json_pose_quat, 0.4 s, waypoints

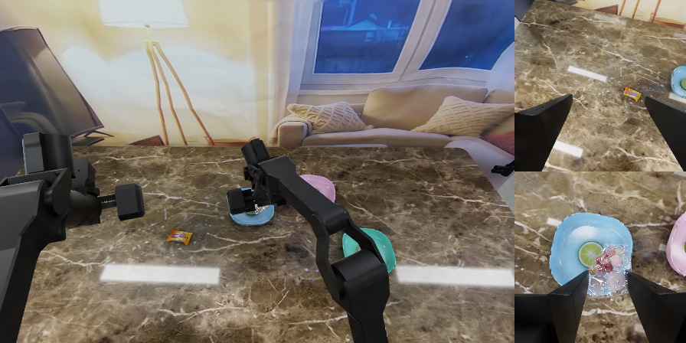R 486 -9 72, 38 9 -92, 25 -97 1, 39. L 327 311 251, 56 16 -81, 26 -97 -1, 86. Camera -2 1 722, 69 0 -73, 1 -100 1
{"right": {"position": [0.486, -0.009, 0.072], "rotation": [0.019, -0.972, -0.123, -0.198], "gripper": 0.039}, "left": {"position": [0.327, 0.311, 0.251], "rotation": [0.044, -0.944, -0.124, -0.301], "gripper": 0.086}}

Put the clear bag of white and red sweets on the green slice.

{"right": {"position": [0.489, -0.005, 0.070], "rotation": [0.023, -0.972, -0.123, -0.200], "gripper": 0.028}, "left": {"rotation": [0.044, -0.945, -0.124, -0.300]}}
